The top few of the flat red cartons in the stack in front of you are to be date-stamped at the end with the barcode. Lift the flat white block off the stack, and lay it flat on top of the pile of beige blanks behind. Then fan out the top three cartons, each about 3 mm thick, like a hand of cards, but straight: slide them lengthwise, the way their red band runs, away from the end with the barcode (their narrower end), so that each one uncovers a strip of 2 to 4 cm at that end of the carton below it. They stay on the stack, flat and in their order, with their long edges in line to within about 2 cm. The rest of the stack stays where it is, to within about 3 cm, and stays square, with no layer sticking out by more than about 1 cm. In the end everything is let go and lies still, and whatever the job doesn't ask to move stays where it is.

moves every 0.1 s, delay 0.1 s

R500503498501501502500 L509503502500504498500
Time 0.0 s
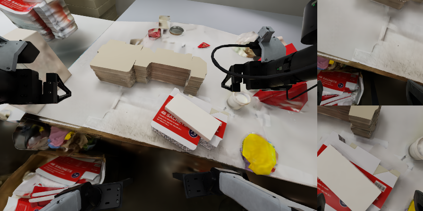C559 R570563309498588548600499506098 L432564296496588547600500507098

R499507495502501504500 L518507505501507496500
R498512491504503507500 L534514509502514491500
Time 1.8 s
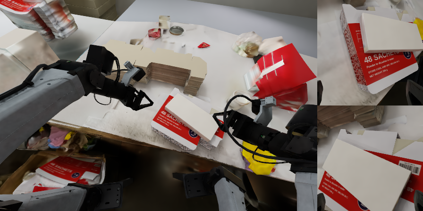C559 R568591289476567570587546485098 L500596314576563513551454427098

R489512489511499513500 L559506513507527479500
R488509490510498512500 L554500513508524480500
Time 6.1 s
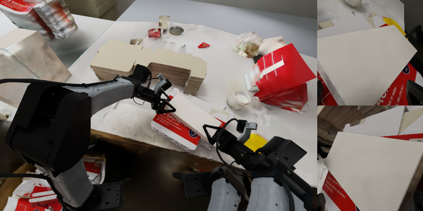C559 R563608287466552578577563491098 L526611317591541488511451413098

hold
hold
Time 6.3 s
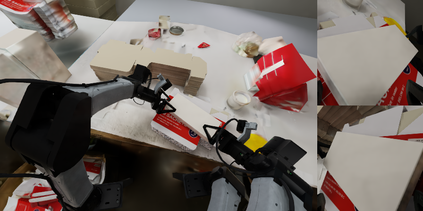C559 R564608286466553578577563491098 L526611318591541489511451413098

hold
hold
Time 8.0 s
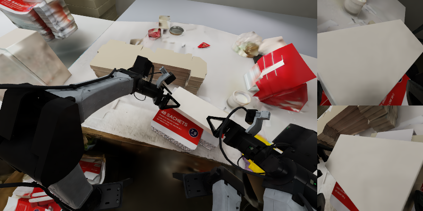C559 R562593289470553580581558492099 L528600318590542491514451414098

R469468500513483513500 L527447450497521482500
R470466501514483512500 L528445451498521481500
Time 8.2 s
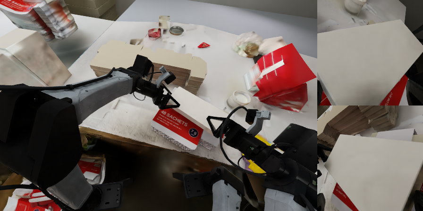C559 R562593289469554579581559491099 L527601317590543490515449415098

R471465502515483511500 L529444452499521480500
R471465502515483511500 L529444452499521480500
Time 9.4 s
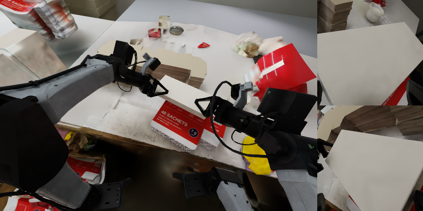C559 R548584307453555569581558509099 L509591330588546510535450421098

R429426555528467508500 L494425495508506481500
R426431553528467509500 L496431497509506481500
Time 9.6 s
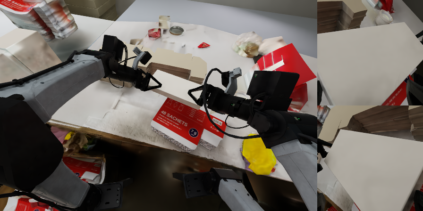C559 R542582316447555565580558516099 L502588335587546518542450424098

R423432551528466510500 L498437500510506482500
R420436549527465511500 L499441502510506483500
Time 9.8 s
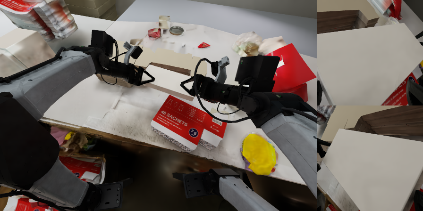C559 R535581325443555561579558522099 L494587340585546526549451428098

R418438547527463511500 L501442506511507483500
R415442543525462512500 L503443510512507484500
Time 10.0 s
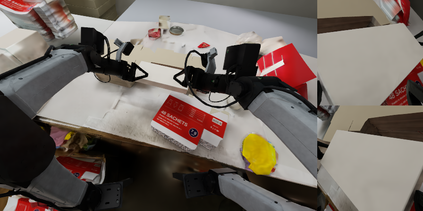C559 R530581334439555557578557528099 L486585345582546534555452432098

R411446537523461513500 L504447514512507485500
R407449531521459515500 L505448517512506486500
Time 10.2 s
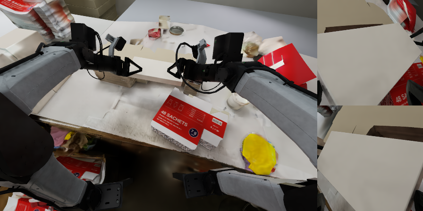C559 R524582345437555554577555534099 L480584350579546540560452436098

R404450527520457516500 L505447519512505487500
R401451524519456517500 L507447520513505488500
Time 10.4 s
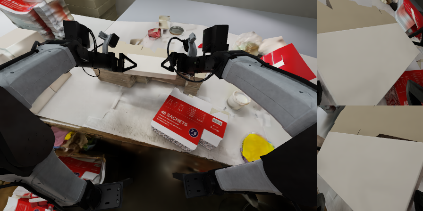C559 R517583355433554550574553541099 L473584356576546547565452442098

R399452520518456517500 L508447521514506489500
R400456512517461517500 L513455520514511489500
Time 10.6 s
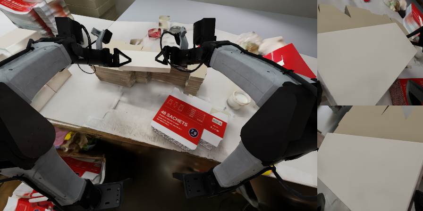C559 R510583366429553546570552549099 L466583362571545553570452447098

R402459504516465518500 L517463519514515490500
R410465490514468518500 L524474514514518490500
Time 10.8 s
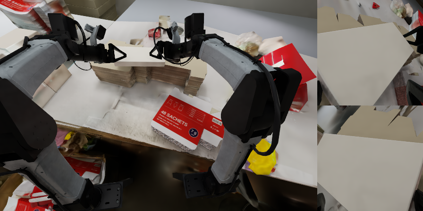C559 R504584374426551545568550554099 L460583368569545557572453450098

R415468483512470517500 L530480509514520490500
R422471475511471517500 L538482502514522490500
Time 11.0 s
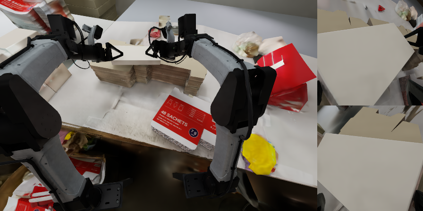C559 R500588378425551543566550556099 L456588371568546558573451453098

R427470472511472517500 L542479499515522490500
R432468469510473517500 L547473495515522490500
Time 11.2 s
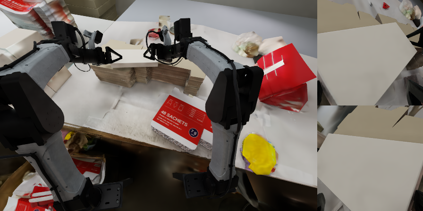C559 R498593379425552541566551555099 L454594373567547557574450455098

R435466468509474517500 L549468492514522490500
R437472467506475516500 L548469491512521490500
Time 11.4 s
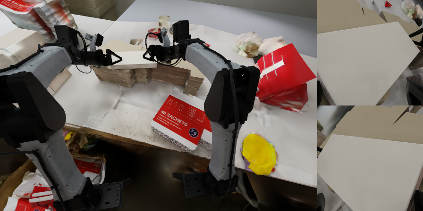C559 R498593379425551542566551556099 L454595373567547557574450455098

R440480467503477515500 L547475490509520490500
R443485468501478514500 L544478490508519491500
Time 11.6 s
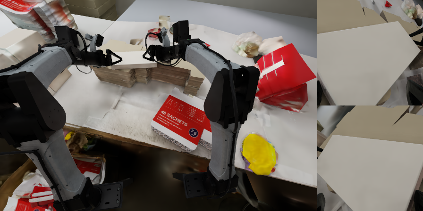C559 R498593379425551542566551556099 L454595373567547557574450455098

R446491470499480513500 L541483491506517491500
R446491470499479512500 L541483491506517491500
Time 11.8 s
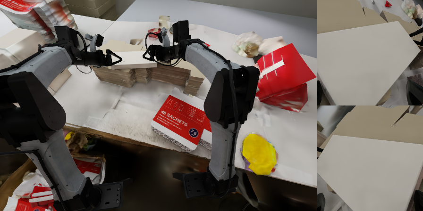C559 R497593379425551542566551556099 L454595373567547557574450455098

R445490469500479512500 L542482491506517491500
R445490469500479512500 L542482491506517491500
R446490470500479512500 L542482491506517491500
R446490470500479512500 L542482491506517491500
R445490469499479512500 L542483491506517491500
R445490470500479512500 L542482491506517491500
R445490469500479512500 L542482491506517491500
R465493480500485510500 L530489494506511494500
R484497490500491507500 L518495497506506498500
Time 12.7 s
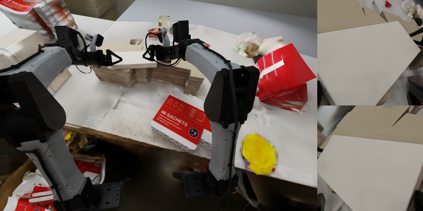C559 R497593379425551542566551556099 L454595374567547557574450455098

R500499496500494505500 L501496498506503500500
R515501501500497504500 L484496498503500501500
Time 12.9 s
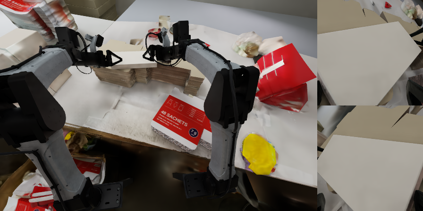C559 R498593379424550541565551557099 L454596374567546558574452453098

R522493492499498503500 L482488492
R526484482499498502500 L483482486
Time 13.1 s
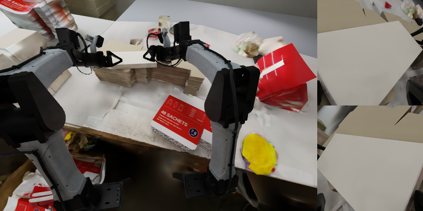C559 R499595378423550539563553557098 L453596374567546558574452452098

R540472466 L482474474
R551464453 L480465463
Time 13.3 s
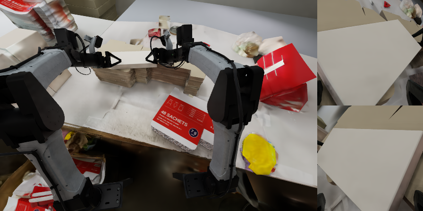C559 R504594374423551538563553556098 L451596372568546558573451453098

R558468445498505500500 L481460454500497504500
R559473444493510497500 L484456452500495508500
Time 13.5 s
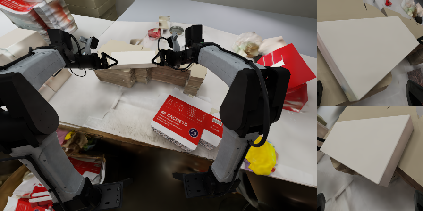C559 R514590365424552539565554554098 L448594366566548558574450456098

R557485443488514495484 L489459450498494512500
R558495443484517493484 L489466450496492514500
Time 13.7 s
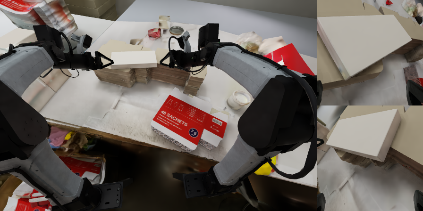C559 R522585356427554542569555548091 L447587358563551559577453458098

R561503442480519491474 L486474449494490515500
R564506442478520491482 L484481448492489515500
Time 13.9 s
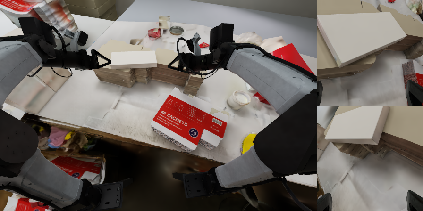C559 R531585347433560544575555538074 L446583351557556560582457462098

R564507440478521490473 L482482448492488515500
R563508437477521490482 L482482448491488515500
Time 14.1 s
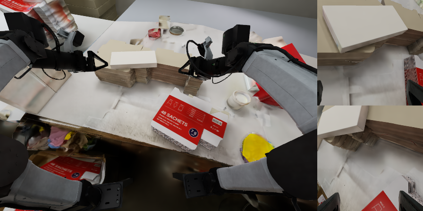C559 R542584339441567545580554524056 L444580344550562560586461468098

R562509434476520490474 L482482447491488516500
R561508433476520491482 L483482446491488516500
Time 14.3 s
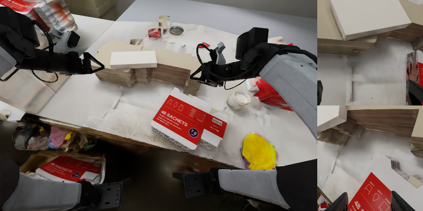C559 R551584331450574545585552510039 L442577337542568560591466474098

R561510431476519491473 L483484444491488516500
R559510429475519491482 L483485443490488515500
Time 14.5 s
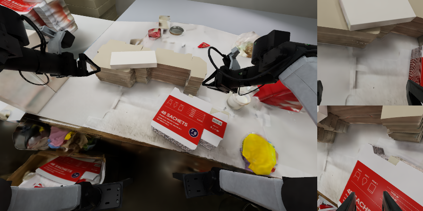C559 R562584322458580543587548495021 L441574329534573559594472480098

R556514428475518491487 L483485444490488515500
R553518427475518492495 L483486443489487515500
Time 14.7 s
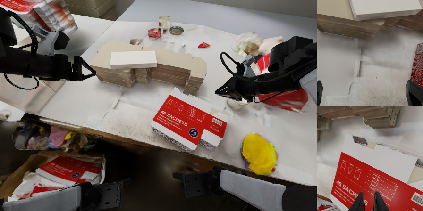C559 R572586312467586538588543480010 L439572322526578558597478486098

R545532430476517492500 L483485443489487515500
R537546434476517492500 L484483443490487515500
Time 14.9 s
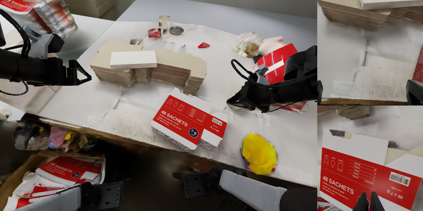C559 R581589303474591533587537466006 L437571314517582554598484492098

R522553447481512494500 L485481447492488514500
R515552461487507495500 L487480452493489513500
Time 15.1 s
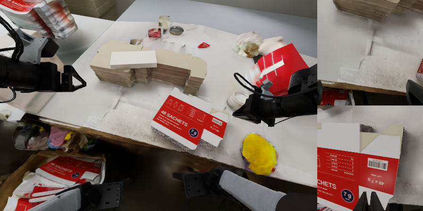C559 R584599292478595522584530455006 L435569307509586551600490498098

R511540478495503496500 L489483462495490510500
R511529489499502496500 L491486470496492508500
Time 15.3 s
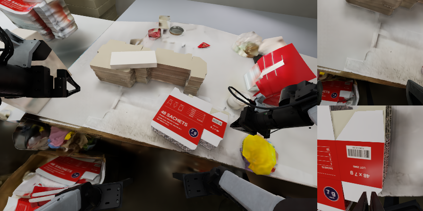C559 R584607287478596517583527452006 L434567301502588548600496503098

R509513497502501496500 L493490479498494506500
R507504500502501497500 L496490486500496504500
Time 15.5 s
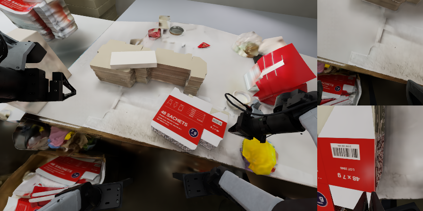C559 R586611286480596518584526452006 L433567298499589545600498506098

R505499500 L497489491501498503500
R503499498 L498489493502498502500
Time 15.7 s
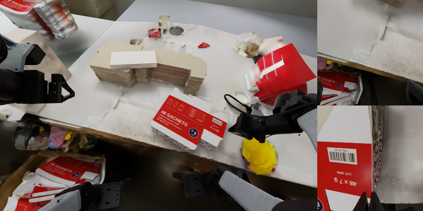C559 R586611287482596519584526453006 L432567297498590544600499507098

R502499497 L499488494503499502500
R501499496 L499489495503499502500
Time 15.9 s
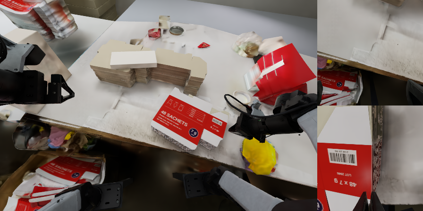C559 R587611287482596520584526453006 L432567297498590544600499507098

R501499496 L499490495503499502500
R500499497 L499493497
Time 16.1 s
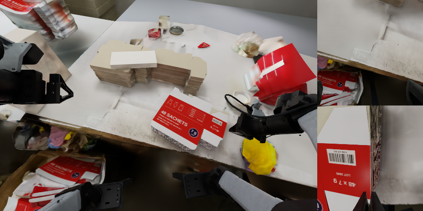C559 R587610287482596520584525452006 L432565296497589546600500507098

R500500498 L499497498
hold
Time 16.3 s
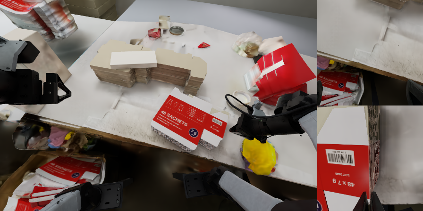C559 R587610287482596520584525452006 L432564296496588547600501507098

hold
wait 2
R501504493499500500515
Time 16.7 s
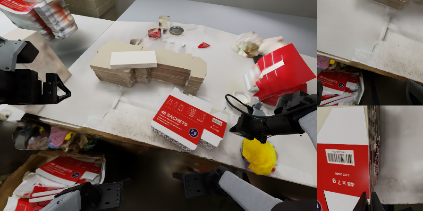C559 R587610287482596520584525452006 L432564295496588547600501507098

R502508488499500499515
R505515487499499499508
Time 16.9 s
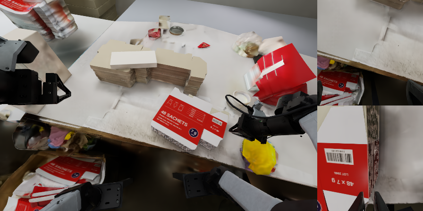C559 R587611285482597519584525451020 L432564295496588547600501507098

R508518491
R508520498
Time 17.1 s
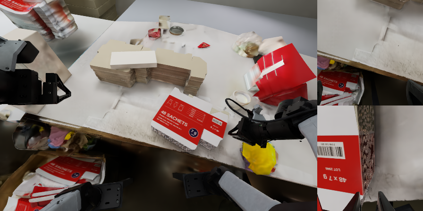C559 R587614282481597517583525450020 L432564295496588547600501507098

R506520503
R503517506
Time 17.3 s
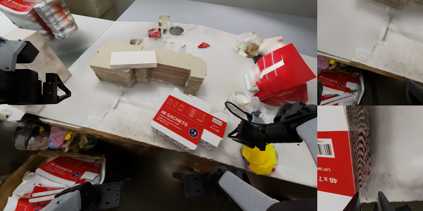C559 R588617281482597518584524451020 L432564295496588547600501507098

R502514507
R502511507
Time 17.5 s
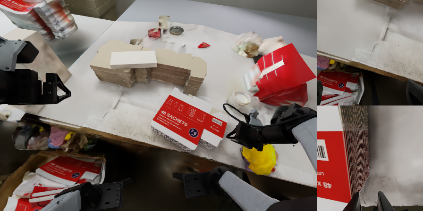C559 R588619281483597518584524451020 L432564295496588547600501507098

R502510506
R501508505
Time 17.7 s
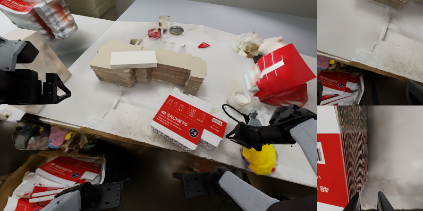C559 R588620282483597519584524451020 L432564295496588547600501507098

R501506505
R501504505
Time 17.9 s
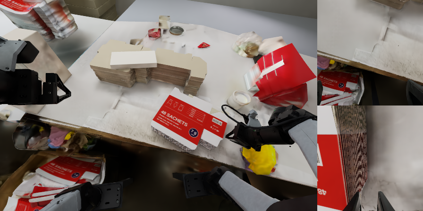C559 R589620282483597519584524451020 L432564295496588547600501507098

R500504504
R500504504
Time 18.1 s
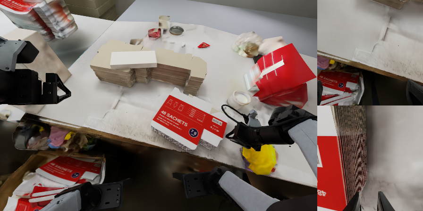C559 R589620282483597519584524451020 L432564295496588547600501507098

R500503504
R500503503
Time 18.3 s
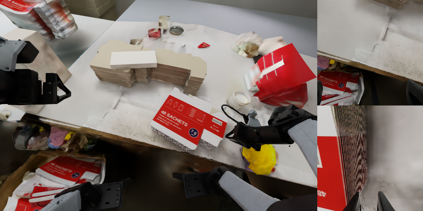C559 R589621282483597519584524452020 L432564295496588547600501507098

R500502502
hold
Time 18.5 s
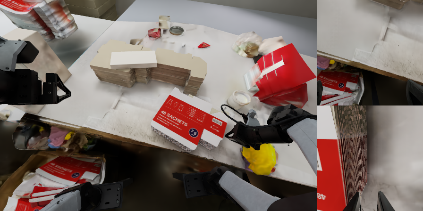C559 R589621283483597519585524452020 L432564295496588547600501507098

hold
hold
